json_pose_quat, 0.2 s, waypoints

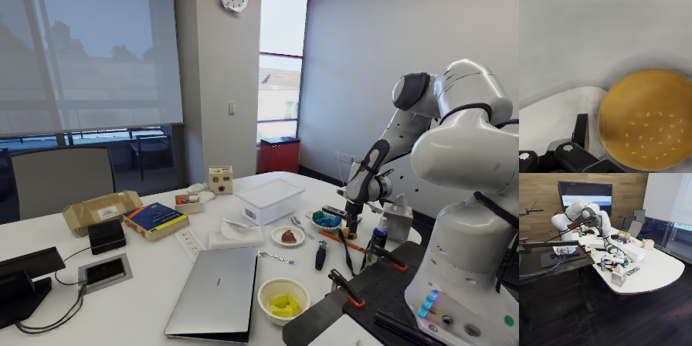R 447 -361 14, 2 -3 -100, -64 77 -4, 85. Camera -87 580 657, 74 -57 -35, -60 -80 3
{"arm": {"position": [0.447, -0.361, 0.014], "rotation": [0.007, -0.342, 0.940, -0.017], "gripper": 0.085}}

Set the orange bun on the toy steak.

{"arm": {"position": [0.448, -0.360, 0.012], "rotation": [0.007, -0.338, 0.941, -0.023], "gripper": 0.044}}
